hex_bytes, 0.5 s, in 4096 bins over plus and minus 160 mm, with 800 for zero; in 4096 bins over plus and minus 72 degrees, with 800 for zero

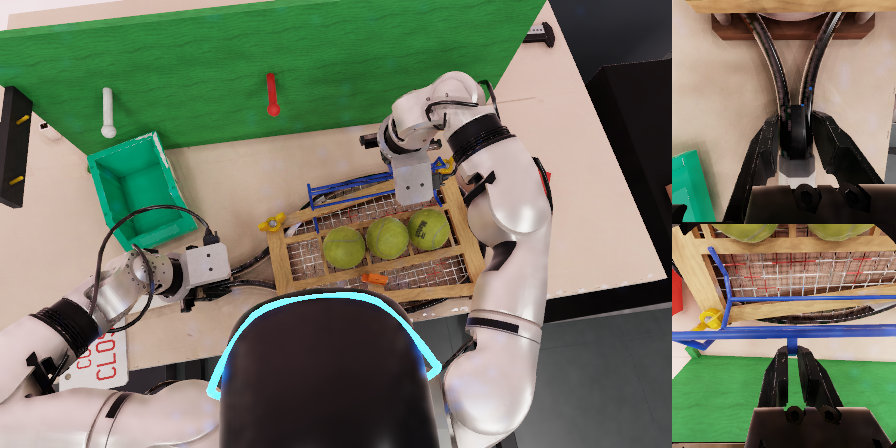R 89 599 308, -5 98 17, -98 -1 -22, 10. L -183 670 122, 48 87 12, 24 0 -97, 30. Camera 692, 0 95 31, 100 0 0

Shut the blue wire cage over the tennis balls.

8C57FE676800800800E8B81380E80C7F980C80BFFF
